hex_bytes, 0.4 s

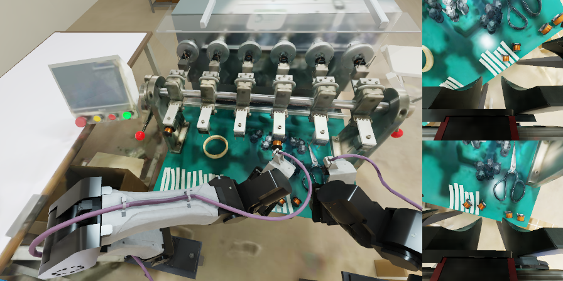R 255 579 157, -1 74 67, 100 -4 6, 49. L 98 589 187, 48 75 46, 69 1 -73, 46. Camera 680, -8 83 56, 100 10 0

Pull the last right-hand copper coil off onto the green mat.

92E5F27D778983186A6AD79B67D6AD8028067F2759
